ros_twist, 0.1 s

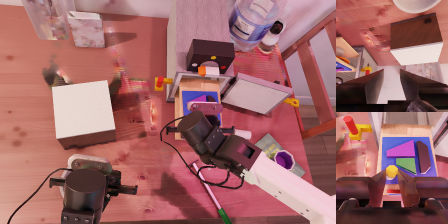R 412 11 175, 70 -3 -71, -4 -100 1, 19. L 281 250 221, 70 -12 -71, 16 99 0, 26. Camera 147 201 847, 38 -16 -91, -6 -99 15

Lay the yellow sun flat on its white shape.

right_twist: {linear: {x: 0.001, y: 0.005, z: 0.000}, angular: {x: 0.00, y: 0.00, z: 0.00}}
right_gripper: {position: 0.007}
left_twist: {linear: {x: 0.000, y: 0.000, z: 0.000}, angular: {x: 0.00, y: 0.00, z: 0.00}}
left_gripper: {position: 0.025}
